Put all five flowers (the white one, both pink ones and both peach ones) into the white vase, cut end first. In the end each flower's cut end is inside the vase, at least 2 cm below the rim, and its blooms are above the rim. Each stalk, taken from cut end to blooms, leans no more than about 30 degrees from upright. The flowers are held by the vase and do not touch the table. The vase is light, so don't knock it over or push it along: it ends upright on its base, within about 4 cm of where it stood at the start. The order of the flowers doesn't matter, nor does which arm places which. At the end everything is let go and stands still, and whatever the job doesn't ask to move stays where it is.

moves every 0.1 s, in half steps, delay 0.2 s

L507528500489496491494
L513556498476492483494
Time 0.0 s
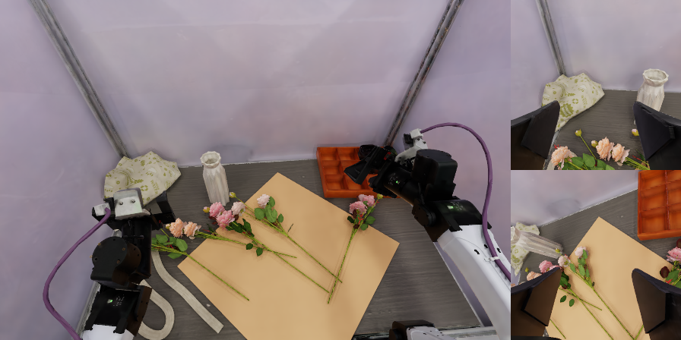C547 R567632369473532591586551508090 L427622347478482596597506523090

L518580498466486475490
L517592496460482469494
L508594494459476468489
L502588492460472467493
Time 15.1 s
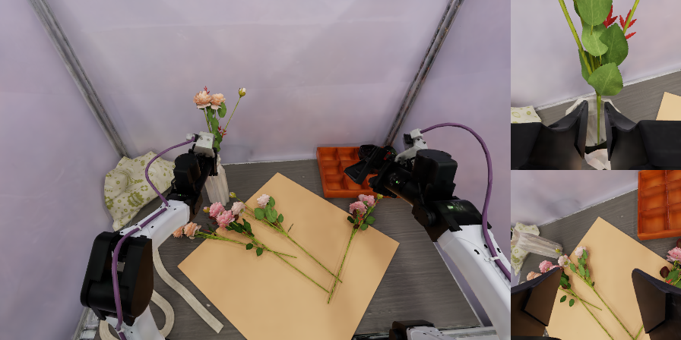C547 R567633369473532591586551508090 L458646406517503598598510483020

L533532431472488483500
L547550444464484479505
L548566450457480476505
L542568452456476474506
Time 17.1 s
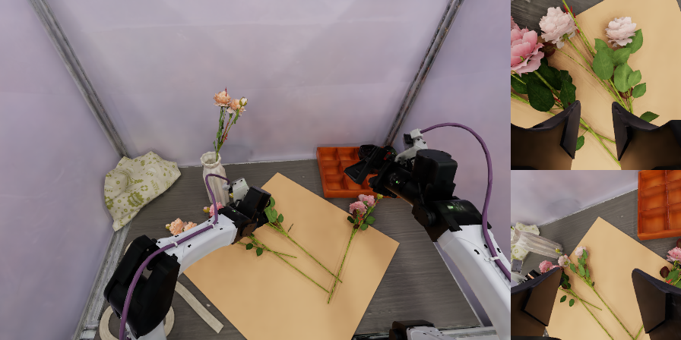C547 R567633369473532591586551508090 L494689368498572569589470534038

L514532442462474483500
L514528442463476484500
L512520450465478485500
L514520449461478485500
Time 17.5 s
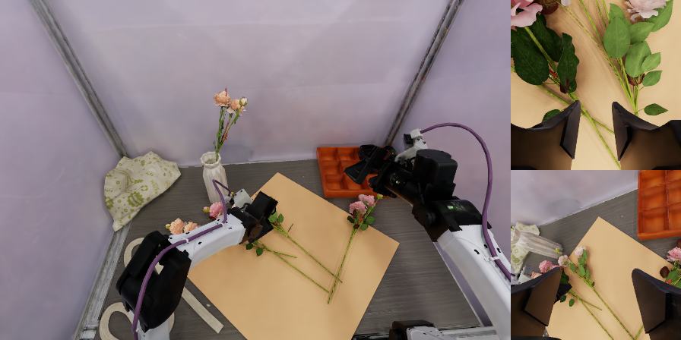C547 R567633369473532591586551508090 L497695363498581559583469546038

L508516448458476485500
L506508455462478487500
L500500457458476488500
L495492457454474486500
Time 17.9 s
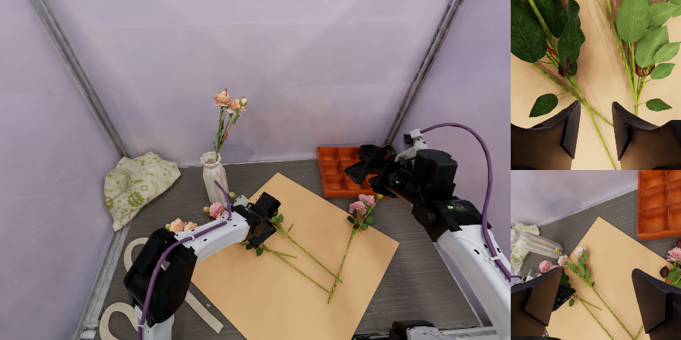C547 R567633369473532591586551508090 L500699358500589546575469558038

L491478462447470483500
L481470465444466482500
L477476467453474488500
L478486461463482496500
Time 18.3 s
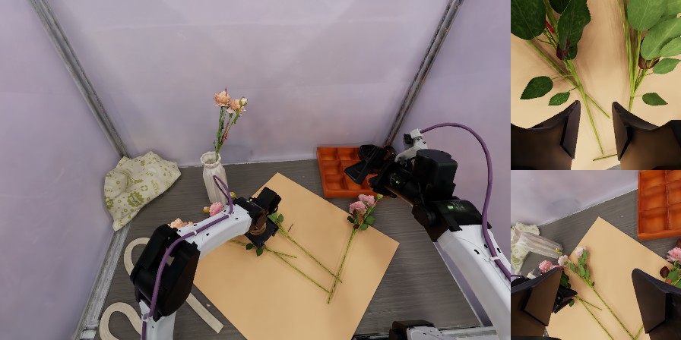C547 R567633369473532591586551508090 L502697357505594533566472570038

L482496456471490500500
L486498461478494503500
L487494470482494502500
L489494473484494501500
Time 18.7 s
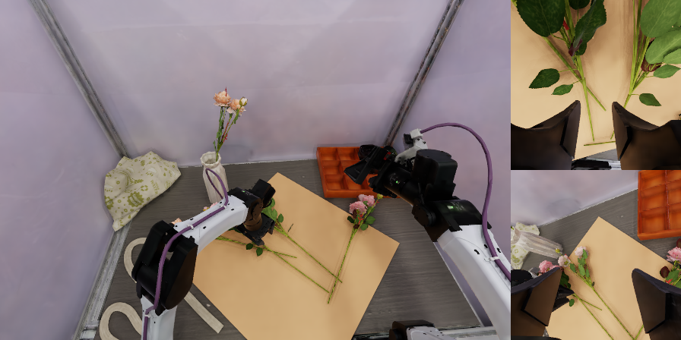C547 R567633369473532591586551508090 L501696355506597524561477576038

L490494478487496502500
L489498481488496503500
L490500485491498504500
L490502490495498503500
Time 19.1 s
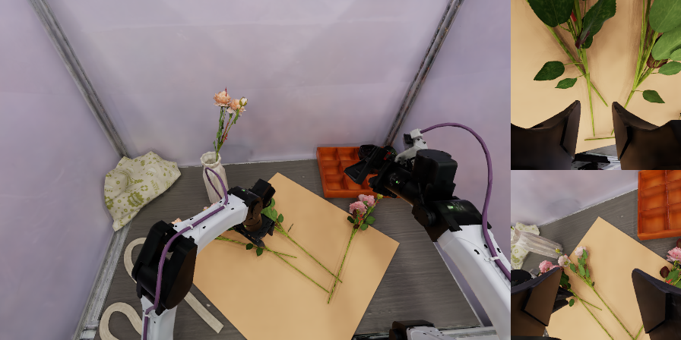C547 R567633369473532591586551508090 L501695353506598521560480577038

L492502496
L494502499
L496502501
L496502501
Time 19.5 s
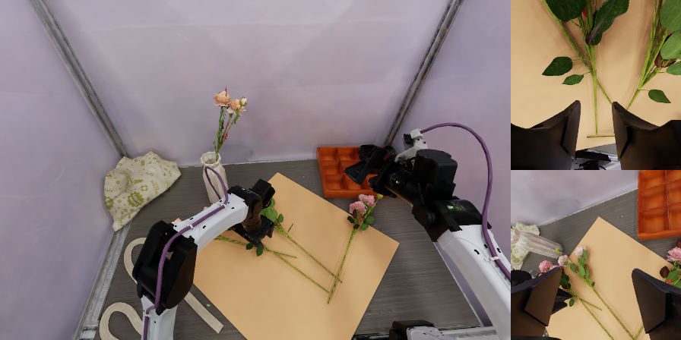C547 R567633369473532591586551508090 L500695352505598518559483579038

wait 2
L499522503507500500492
L502540506514500500492
L504532509516500499493
L510524522521498498490
L516510535527498496491
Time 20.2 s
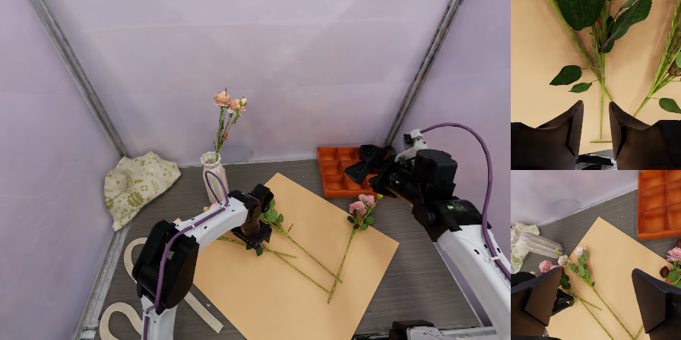C547 R567633369473532591586551508090 L498700350503599516559485579031

L516514535527498496494
L512508525521498498500
L515502526518500498494
L515500526515500497494
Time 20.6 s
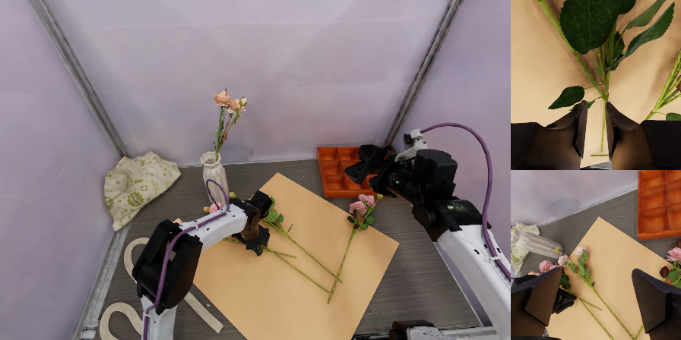C547 R567633369473532591586551508090 L498706351503598521558481579022

L515506521513500498495
L511514517512500499500
L508518516510500500500
L507522514508500502500
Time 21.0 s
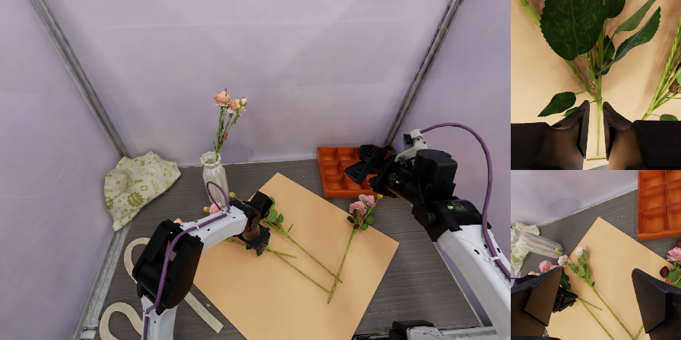C547 R567633369473532591586551508090 L499706353505597525558477578016

L507518514508500502500
L506516513507500503500
L507512510507500503500
L507508510507500503500
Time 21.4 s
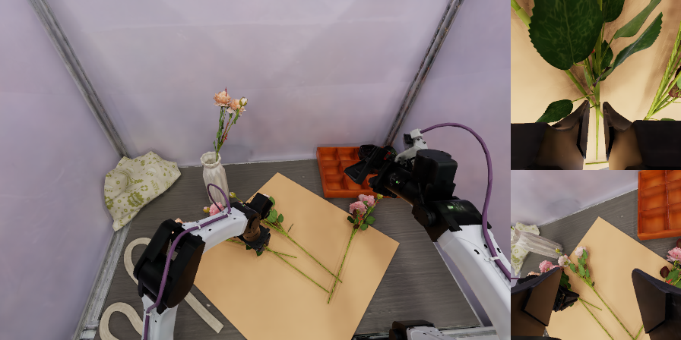C547 R567633369473532591586551508090 L499708354505596526557476578016

L506508508507500503500
L506506508507502503500
L505506507
L504506502
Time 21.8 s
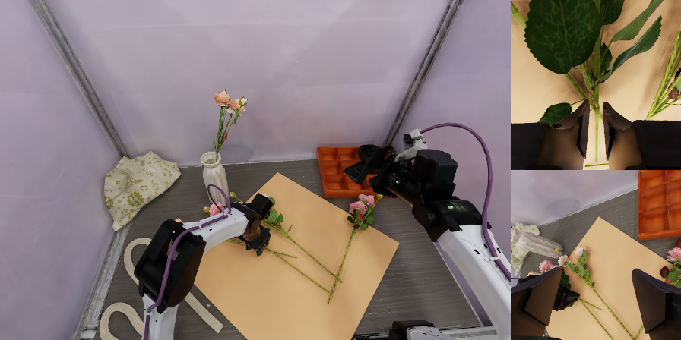C547 R567633369473532591586551508090 L499708355505596528557475578016

L501504502
hold
hold
hold
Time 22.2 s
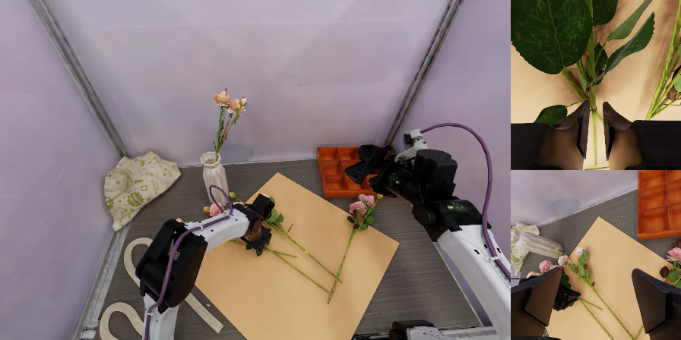C547 R567633369473532591586551508090 L500709355504596529558474577016

L500502500498500501484
L499500498498500501484
L500500500498500501491
hold
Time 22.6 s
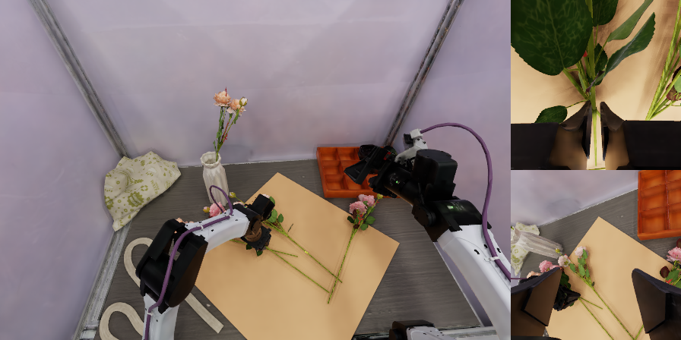C547 R567633369473532591586551508090 L500709355504596529558474577007

L496462498
L493426497500500500500
L476394493506504501496
L461368493513506501496
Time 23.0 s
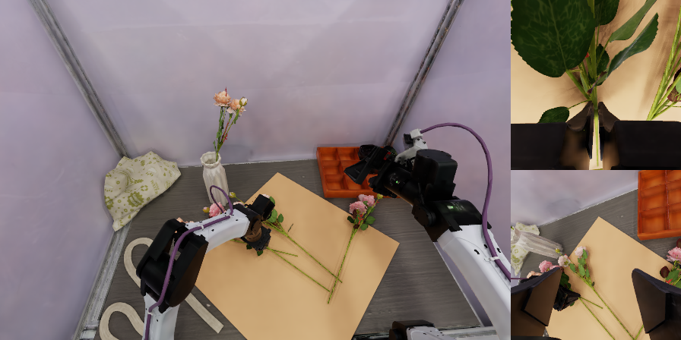C547 R567633369473532591586551508090 L499709355503596528558476578005

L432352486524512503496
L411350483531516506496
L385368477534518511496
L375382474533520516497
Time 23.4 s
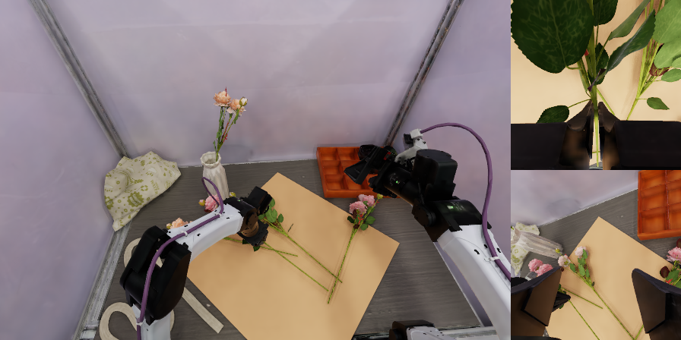C547 R567633369473532591586551508090 L495691354505593536561469573004

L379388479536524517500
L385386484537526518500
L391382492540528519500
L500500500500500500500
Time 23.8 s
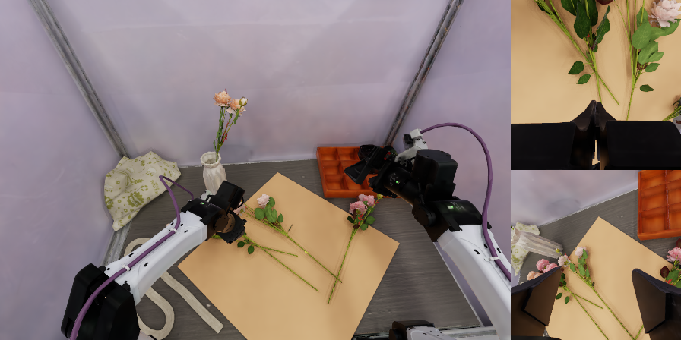C547 R567633369473532591586551508090 L479676351504587550567461563000

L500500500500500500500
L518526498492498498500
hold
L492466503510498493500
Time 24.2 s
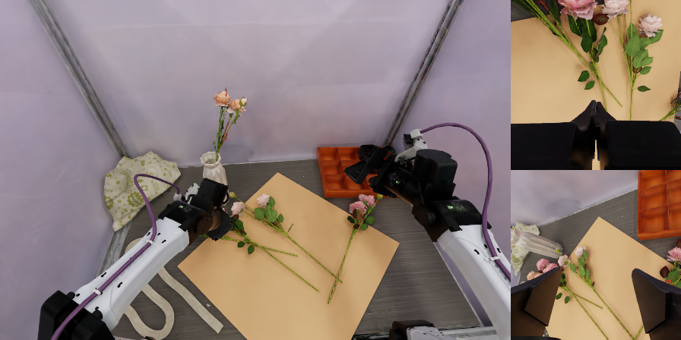C547 R567633369473532591586551508090 L474673351502585553572463558000

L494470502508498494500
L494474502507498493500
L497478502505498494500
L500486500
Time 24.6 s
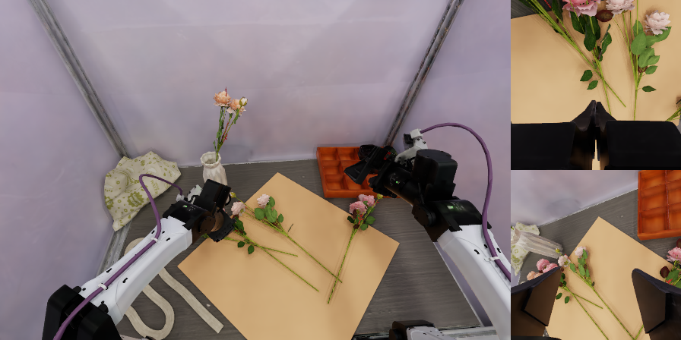C547 R567633369473532591586551508090 L473671351502584555571460558000

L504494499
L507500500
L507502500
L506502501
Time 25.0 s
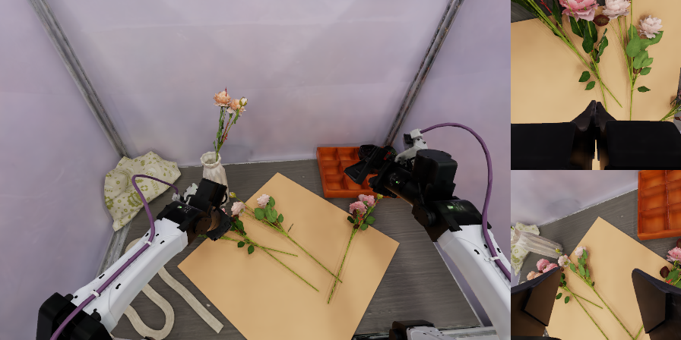C547 R567633369473532591586551508090 L472669351503582556570458558000

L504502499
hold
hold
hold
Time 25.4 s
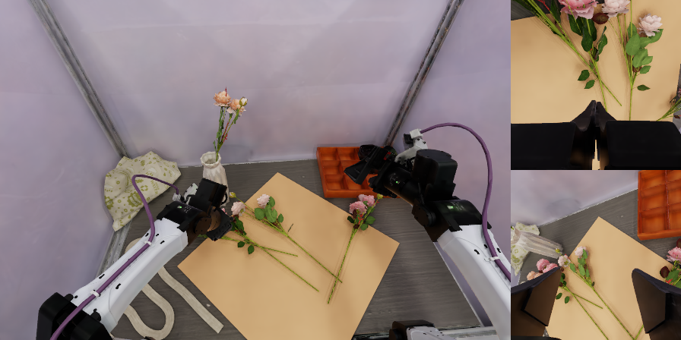C547 R567633369473532591586551508090 L473669351504583556570458557000

L512524499493498500514
L522548497484496501508
L531570496477494501513
L536582492472492502500
L538578491474492501512
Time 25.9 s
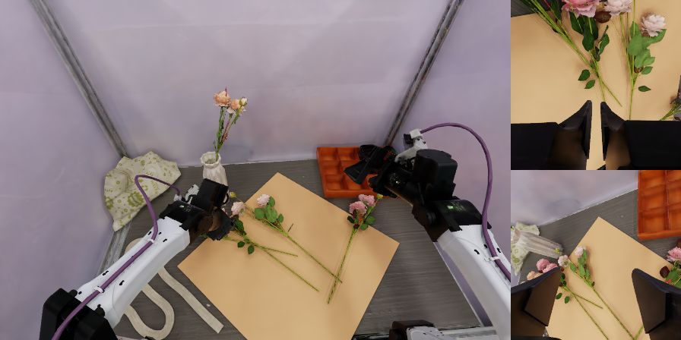C547 R567633369473532591586551508090 L474672351503585553569460560010

L535572491476490500508
L533570492476490500512
L532570493477490499507
L533570492476490500513
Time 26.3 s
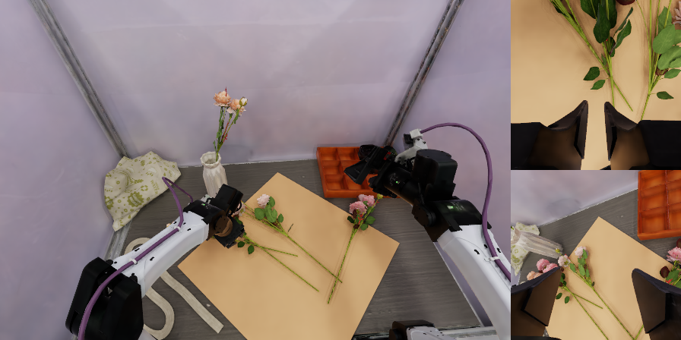C547 R567633369473532591586551508090 L479687349500592539567472568022

L536570490473490499509
L547558494470490499512
L553548493466490499506
L558514492464488500500
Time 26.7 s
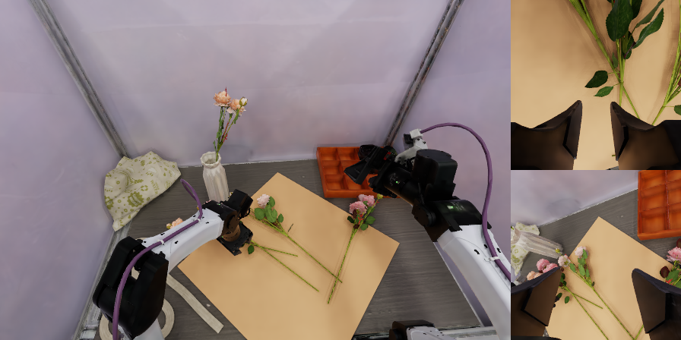C547 R567633369473532591586551508090 L483697349498596528564480574035

L557486488462488502500
L549460483463490503500
L539450478467492505500
L519462468470494509500
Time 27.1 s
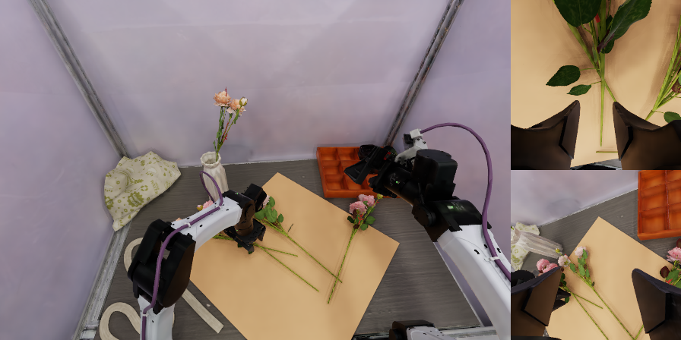C547 R567633369473532591586551508090 L495698354501599516560487579040

L506476459471496510500
L495490457473498511500
L493496461476498511500
L492500467481500511500
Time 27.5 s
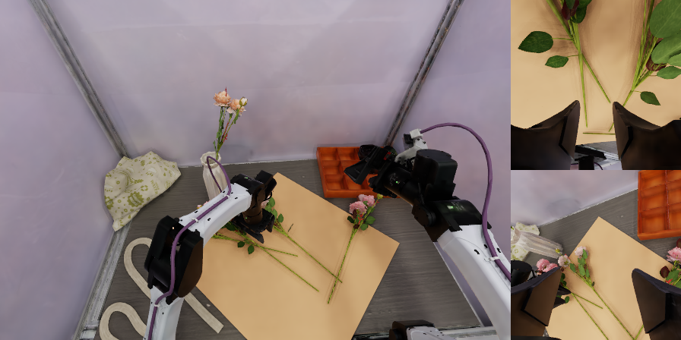C547 R567633369473532591586551508090 L500691354501600510558491581040

L492504471484500508500
L492506474487500506500
L492508474487500506500
L491508477490500507500
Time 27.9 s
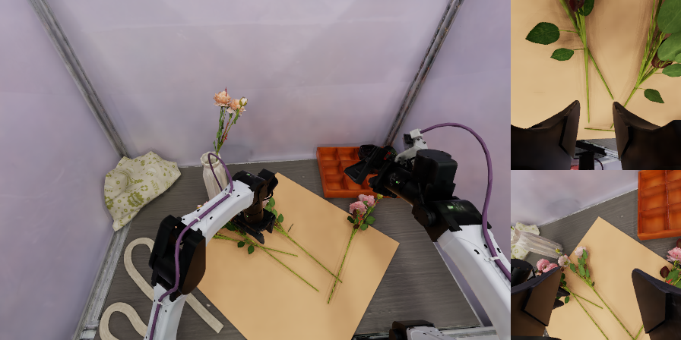C547 R567633369473532591586551508090 L500690353500600506557495582040

L491508477490500507500
L494508480490502507500
L494508485492502506500
L496506491
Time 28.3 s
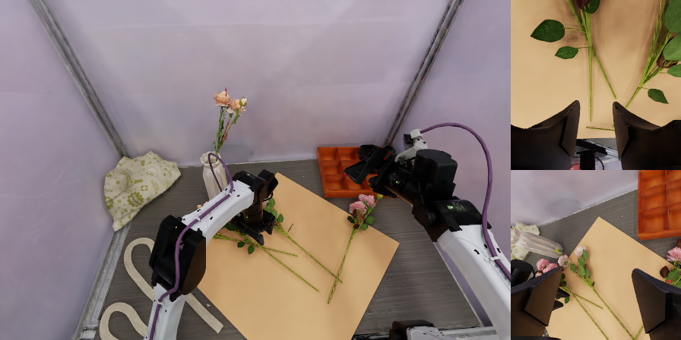C547 R567633369473532591586551508090 L500690351499600503557498582040

hold
L502494503
L502492506
L503494505
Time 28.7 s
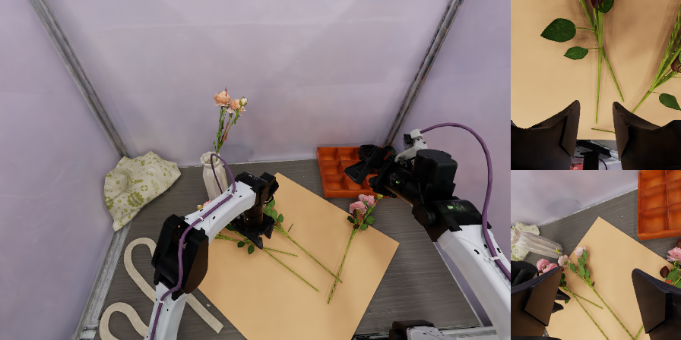C547 R567633369473532591586551508090 L499692350496600500558502582040

L502496503
hold
hold
L500524500500502500492
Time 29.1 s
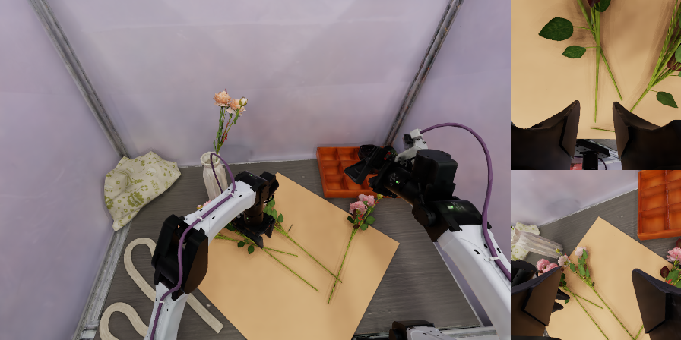C547 R567633369473532591586551508090 L499691350497600501558501582040

L502550499497502499492
L501550497497502499493
L501562497496504501490
L503562501497504499491
L504562502497506499493
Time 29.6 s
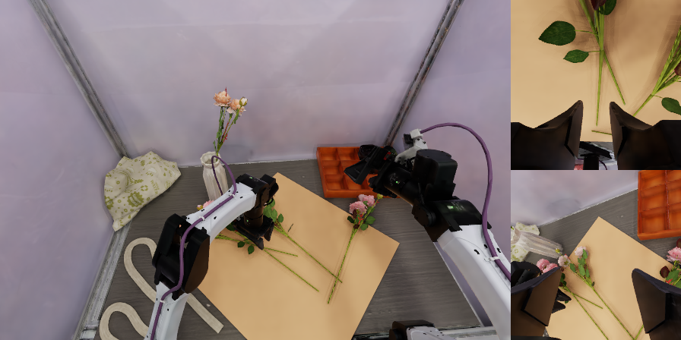C547 R567633369473532591586551508090 L499696349496600498558504582030

L503552501
L503546501500504500493
L500540500500502500493
L500538500500502500495
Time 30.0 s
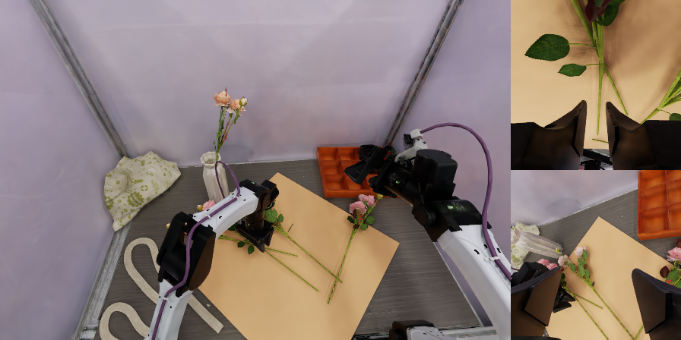C547 R567633369473532591586551508090 L499702349496600497559505581022

L499538498
L499538498
L498538497
L499538498
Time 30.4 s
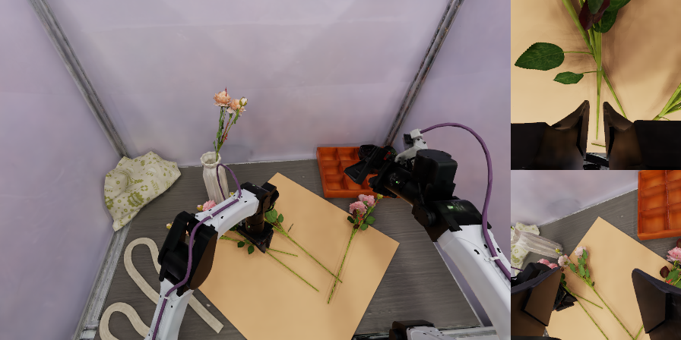C547 R567633369473532591586551508090 L499705349496600498559504581017

L498534497
L498528497
L498522497
L498520497
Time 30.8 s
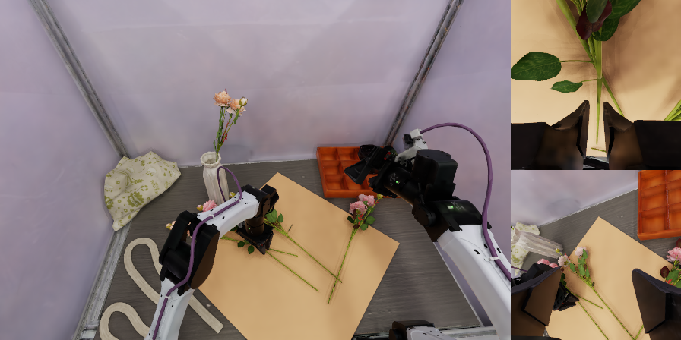C547 R567633369473532591586551508090 L499707349496600497559505581017

L498520497
L498516497
L499510498
L500504500
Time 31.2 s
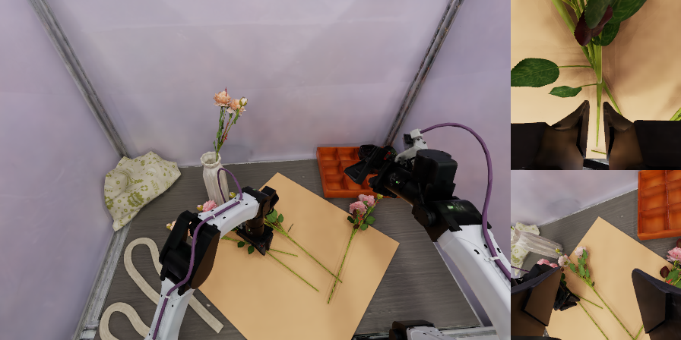C547 R567633369473532591586551508090 L499709349496600497559505581017

hold
hold
hold
L499498498500500500483
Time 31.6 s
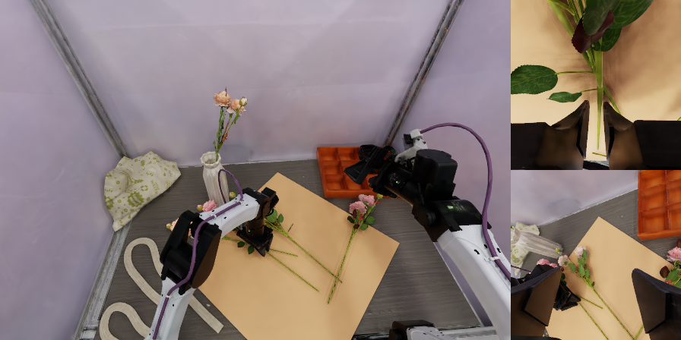C547 R567633369473532591586551508090 L499710349496600497559505580017

L499498498500500500483
L499498498500500500490
hold
L497460499
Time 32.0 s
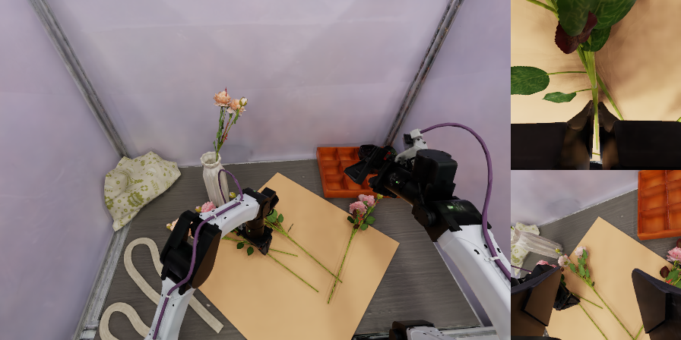C547 R567633369473532591586551508090 L499710349496600497560505580005

L496424498502502499500
L484390491509506499496
L475358488516510499496
L456336479529516500496
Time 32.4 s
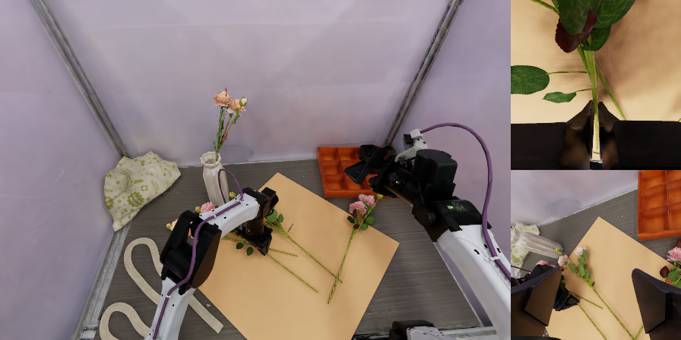C547 R567633369473532591586551508090 L499708349495600496560506580005

L439334471536522502496
L425348464539526507496
L419364466541528511496
L420376479543530514496
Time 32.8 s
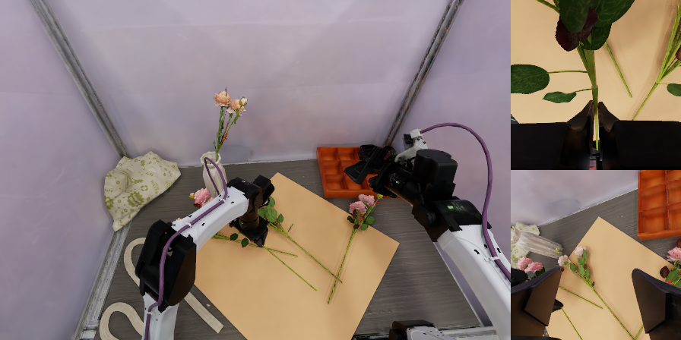C547 R567633369473532591586551508090 L494684345499599512566492574005

L422380488546530514496
L426382502547530516496
L427382511549530515496
L433386522550528517496
